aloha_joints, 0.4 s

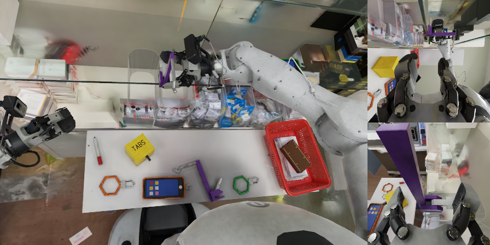R joints 0 -76 -17 -51 -19 -50 -13, 514 110 288, -3 97 -25, 100 3 -1, 99. L joints 70 -14 -35 -75 -88 -46 -62, 383 364 242, 57 -82 0, 0 0 100, 36. Camera 139 197 855, 34 -23 -91, -7 -97 22
[1.219, -0.237, -0.618, -1.317, -1.536, -0.794, -1.090, 0.30, -0.002, -1.324, -0.294, -0.898, -0.327, -0.870, -0.234, 0.83]

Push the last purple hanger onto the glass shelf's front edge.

[1.219, -0.237, -0.618, -1.317, -1.536, -0.794, -1.090, 0.31, 0.085, -1.130, -0.319, -1.138, -0.206, -0.820, -0.093, 0.62]
